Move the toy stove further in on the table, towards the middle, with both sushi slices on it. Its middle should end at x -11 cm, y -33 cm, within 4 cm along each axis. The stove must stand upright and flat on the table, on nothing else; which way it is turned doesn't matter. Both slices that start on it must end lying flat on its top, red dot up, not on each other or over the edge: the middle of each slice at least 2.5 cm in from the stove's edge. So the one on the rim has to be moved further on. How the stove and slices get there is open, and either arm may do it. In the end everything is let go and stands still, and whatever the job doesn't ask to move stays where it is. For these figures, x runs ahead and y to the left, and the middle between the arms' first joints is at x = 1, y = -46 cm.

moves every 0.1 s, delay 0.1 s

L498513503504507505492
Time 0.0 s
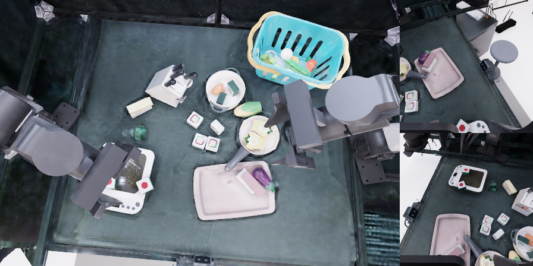C574 R531628280425565491488501599074 L464637261563568462449499414074

L495527506509513509492
L492545510515522515500
L487562513520528522500
L482571515523532526500
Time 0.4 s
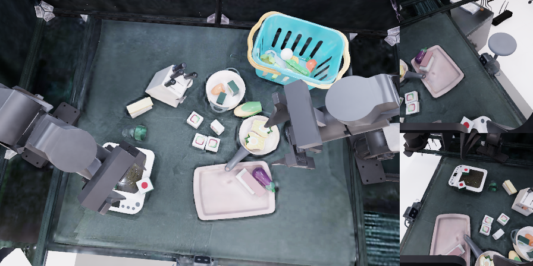C574 R531628280425565491488501599074 L465644263552576461438503422066

L478571516523535527500
L478561515520533524500
L480552515518531521500
L484532511512522514500
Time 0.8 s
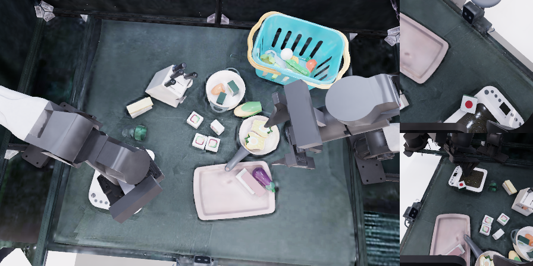C574 R531628280425565491488501599074 L461664267521593468417500445066

L489517507506514508500
L492506504503507505500
L493504502501504504500
L493504503501502504500
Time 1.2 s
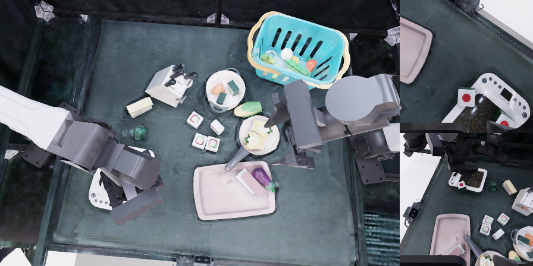C574 R531628280425565491488501599074 L460667269514595471412499453066

L493504502501502504500
L494504502501501504500
L496504502501501503500
L498503501
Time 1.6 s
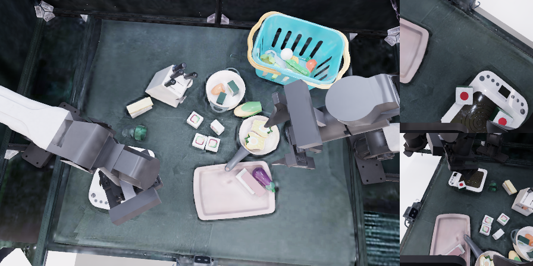C574 R531628280425565491488501599074 L458667269511595471411497455066

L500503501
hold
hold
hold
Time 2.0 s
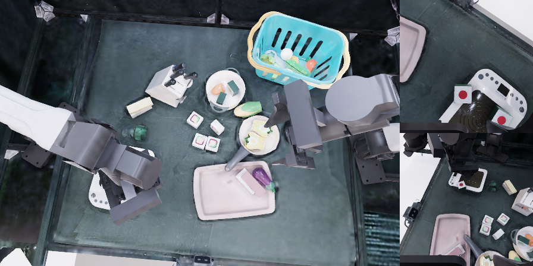C574 R531628280425565491488501599074 L458668269510595472411496455066

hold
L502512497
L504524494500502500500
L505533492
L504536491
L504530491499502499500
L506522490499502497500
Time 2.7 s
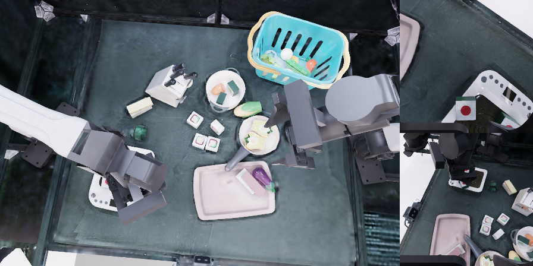C574 R531628280425565491488501599074 L459678269507596473411494456066

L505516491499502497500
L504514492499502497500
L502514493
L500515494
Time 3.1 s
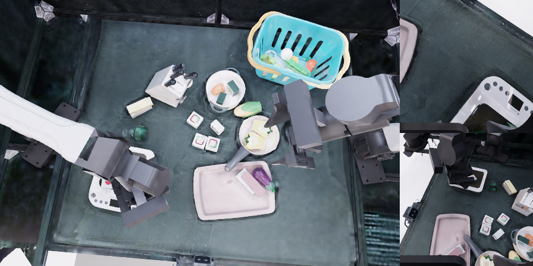C574 R531628280425565491488501599074 L461681267510595472410496457066

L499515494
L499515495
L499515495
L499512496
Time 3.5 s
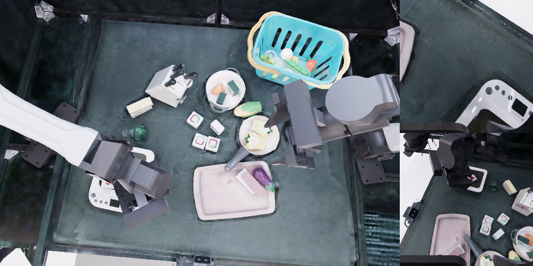C574 R531628280425565491488501599074 L462684266510595471410496457066

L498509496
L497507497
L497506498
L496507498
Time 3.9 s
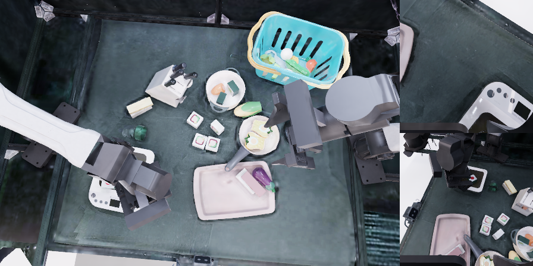C574 R531628280425565491488501599074 L462684265510595471409497458066

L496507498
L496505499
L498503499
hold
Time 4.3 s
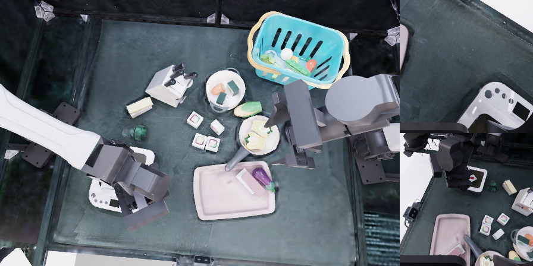C574 R531628280425565491488501599074 L461686265509595471409496458066

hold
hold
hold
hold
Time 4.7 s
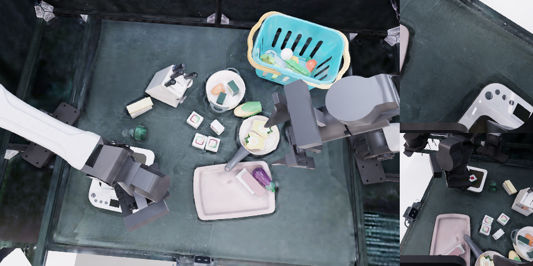C574 R531628280425565491488501599074 L461686265510595471409497458066

L499489501
L498478501
L492466503499492499500
L487454503497484496500
L475454506496478493508
L466461508495475492508
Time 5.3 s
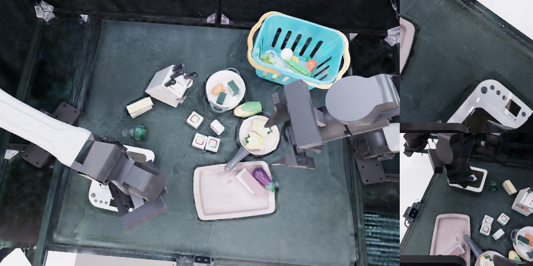C574 R531628280425565491488501599074 L458677265516594471414499448069

L469480509497481497505
L468492510497479499500
L467497510497477498500
L472498509498482498500
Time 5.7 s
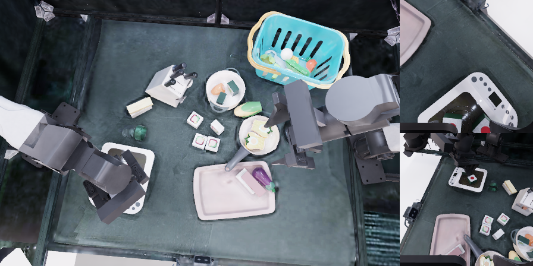C574 R531628280425565491488501599074 L446673268525593472426499433074

L472494508497480495500
L472495508496477494500
L475498508497481495500
L473499509496479495500
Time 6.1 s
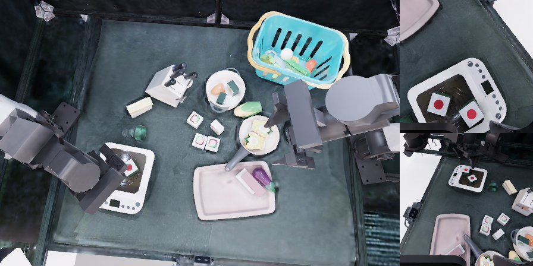C574 R531628280425565491488501599074 L436673270534590474438501421074

L473501511496476495500
L475503510497480497500
L476504511498481497500
L480505511498481497500
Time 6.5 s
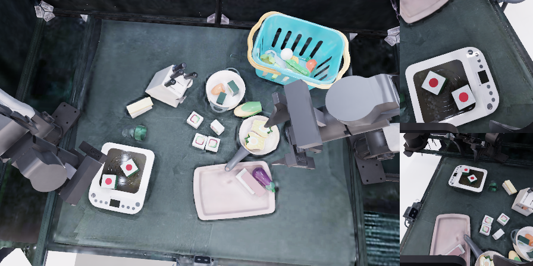C574 R531628280425565491488501599074 L428674271543587477452500412074

L478508512499482498500
L480507513499483499500
L489503512500486499500
L492505511500488499500
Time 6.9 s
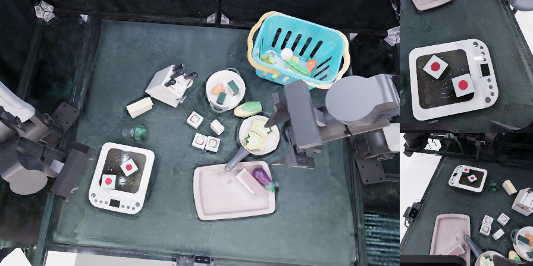C574 R531628280425565491488501599074 L422676272548586481464499407074

L493506510501490499500
L492507509501491499500
L492506508500492499500
L494506508500491498500
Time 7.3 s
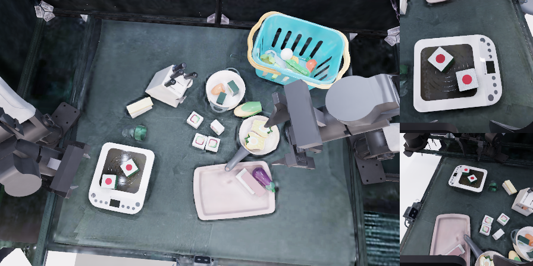C574 R531628280425565491488501599074 L420678273550585484471499404074

L494506508500492498500
L495504508500493499500
L497502507500495499500
L499499507501496499500
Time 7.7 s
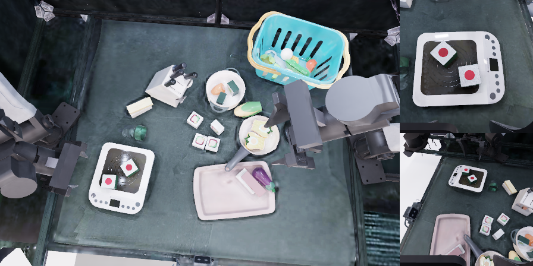C574 R531628280425565491488501599074 L419680274552584486476499403074

L499499506
L498499506
L498500506
L498500505
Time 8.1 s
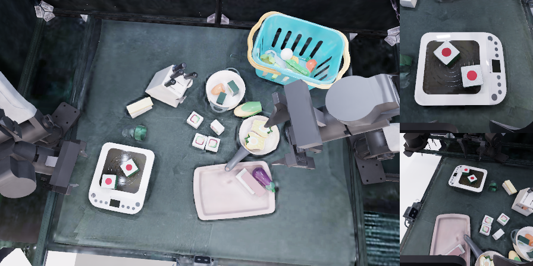C574 R531628280425565491488501599074 L419680275553584488478499402074

L499499503
hold
hold
hold
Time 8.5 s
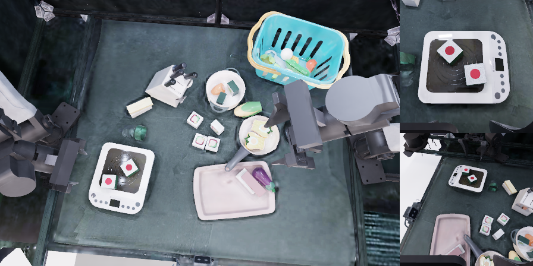C574 R531628280425565491488501599074 L418680276553584489479501402074

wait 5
L500513498
L500526497
L500534497
L502532496
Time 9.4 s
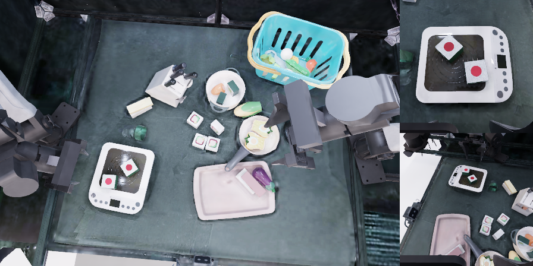C574 R531628280425565491488501599074 L417687277552585491478503403074

L509519491496499498500
L514509488495499498500
L518501487495500498500
L518498489496501499500
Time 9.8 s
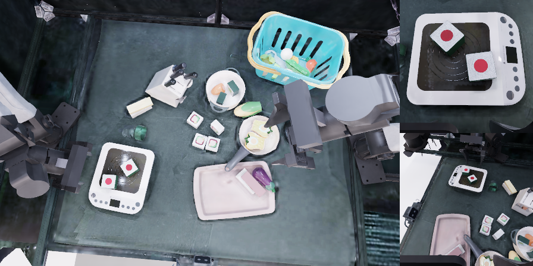C574 R531628280425565491488501599074 L419691277552585491480502402074

L518496490497502499500
L518493490497503499500
L523493488496503499500
L529492486496503499500
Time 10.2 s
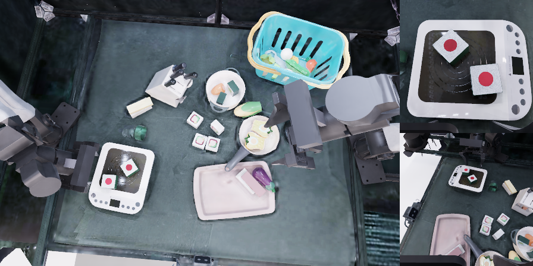C574 R531628280425565491488501599074 L423692277552585493481503402074

L534492486496503498500
L536492485496503497500
L537492485495504496500
L536492485495504496500
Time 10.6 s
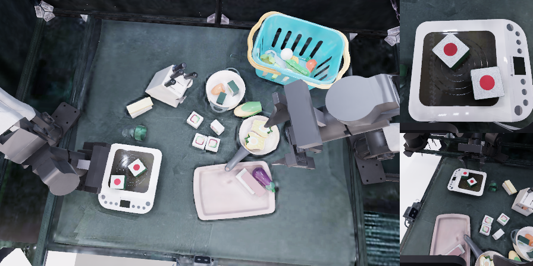C574 R531628280425565491488501599074 L431692276550586494483503402074

L529492486495504496500
L527491486495504496500
L526492487495503496500
L526492488495502497500
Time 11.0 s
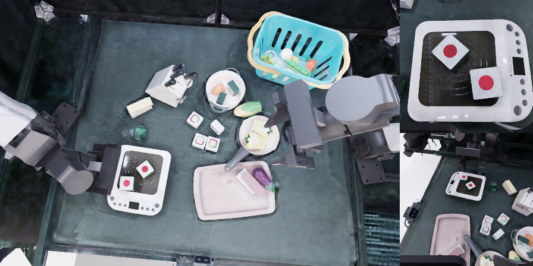C574 R531628280425565491488501599074 L436692275550586493482502402074

L525492489496502496500
L522494490496502496500
L520495490496502496500
L520497491496502497500
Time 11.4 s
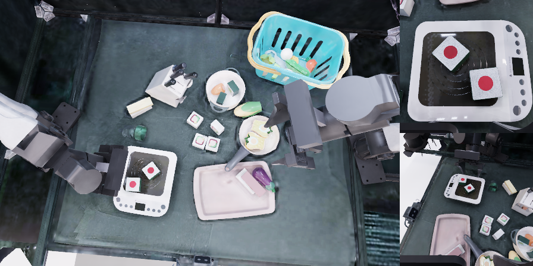C574 R531628280425565491488501599074 L440692274550586492482502402074

L520497491496502497500
L520496491496502497500
L517495491497502496500
L514494492497502496500
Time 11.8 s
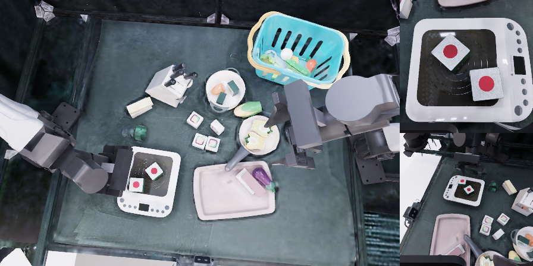C574 R531628280425565491488501599074 L442693274550586492482501402074

L512494492497501496500
L512494492497501497500
L512494493497501497500
L512494493497501497500
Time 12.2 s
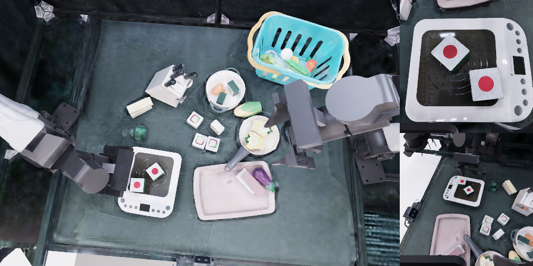C574 R531628280425565491488501599074 L443693274550586492482501402074

L510495493497501497500
L508496495497501497500
L505497497
L502498498
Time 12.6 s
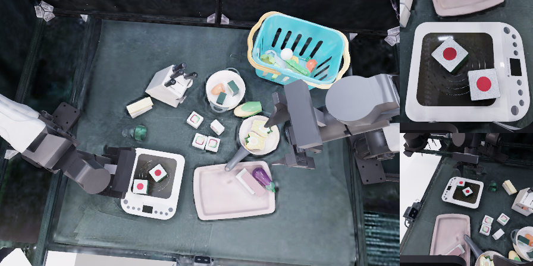C574 R531628280425565491488501599074 L446692272552584489481499402074

hold
hold
hold
L489499502
L480498503
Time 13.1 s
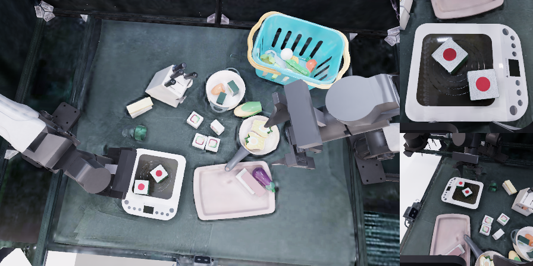C574 R531628280425565491488501599074 L446692272553584489481499402074

L467490507
L454488512502499503500
L454483517505497506500
L458480521507496508500
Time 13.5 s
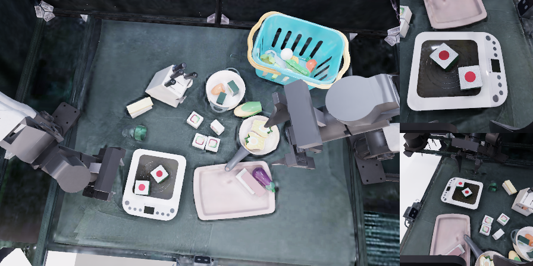C574 R531628280425565491488501599074 L440682269558579480477493403074

L467477522509495509500
L476471519508495507500
L482483518507496506500
L484498518507496506500
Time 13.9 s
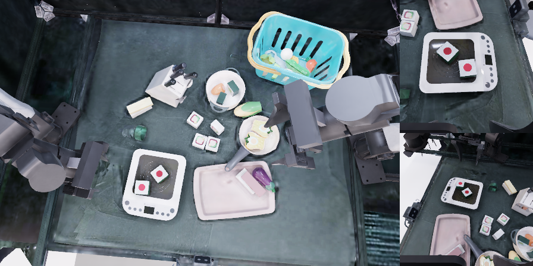C574 R531628280425565491488501599074 L435670270557580482478494403074

L484510518507497507500
L486511516507497506500
L489509513505497505500
L490508511505497504500
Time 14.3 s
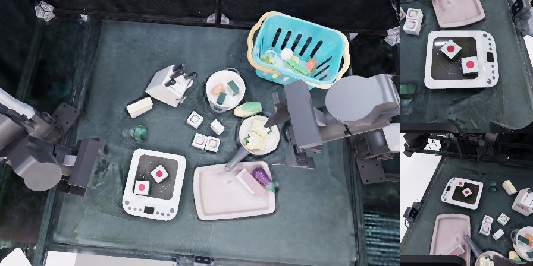C574 R531628280425565491488501599074 L433671272554583485479496402074

L492507510504497503500
L495506507503498502500
L497504504
L498504502
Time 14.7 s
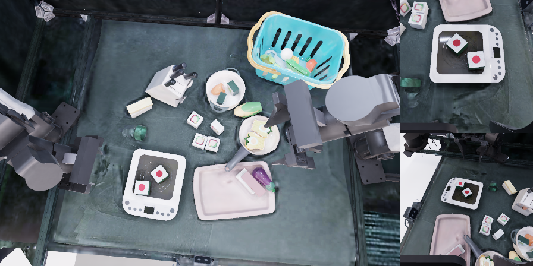C574 R531628280425565491488501599074 L432672275553584489482499402074

L499503501
L499502500
hold
hold
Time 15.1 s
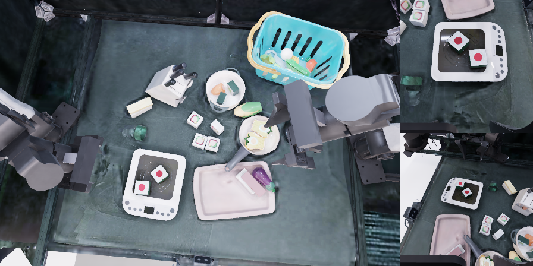C574 R531628280425565491488501599074 L431673275552585490482500402074

hold
hold
hold
hold
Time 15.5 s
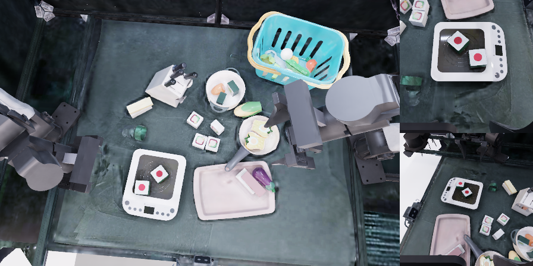C574 R531628280425565491488501599074 L431673275552585490481500402074

hold
hold
hold
hold
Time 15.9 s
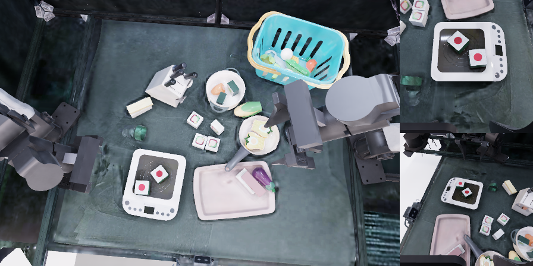C574 R531628280425565491488501599074 L431673275552585490481500402074

hold
hold
hold
hold
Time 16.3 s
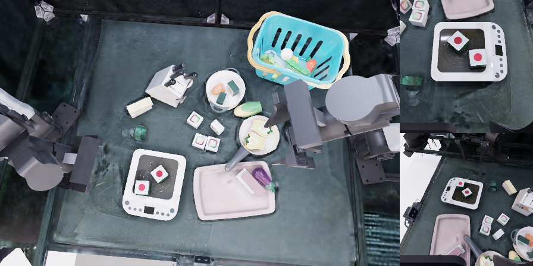C574 R531628280425565491488501599074 L431673275552585490481500402074

done
